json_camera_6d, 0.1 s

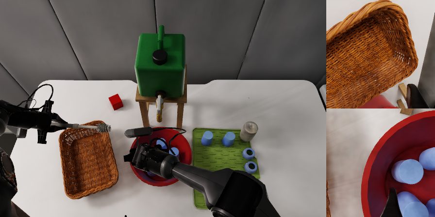R -58 159 831, -5 13 99, 99 -14 7, 55. L -358 61 839, 44 23 87, 7 -97 22, 15. Camera 896, -2 -54 -84
{"right": {"position": [-0.058, 0.159, 0.831], "rotation": [-0.148, -0.982, 0.119, 0.988, -0.141, 0.069], "gripper": 0.055}, "left": {"position": [-0.358, 0.061, 0.839], "rotation": [-0.897, 0.033, 0.442, 0.072, -0.973, 0.220], "gripper": 0.015}}

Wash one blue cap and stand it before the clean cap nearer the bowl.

{"right": {"position": [-0.057, 0.163, 0.857], "rotation": [-0.149, -0.982, 0.117, 0.987, -0.141, 0.070], "gripper": 0.055}, "left": {"position": [-0.358, 0.061, 0.839], "rotation": [-0.897, 0.034, 0.442, 0.072, -0.973, 0.221], "gripper": 0.000}}
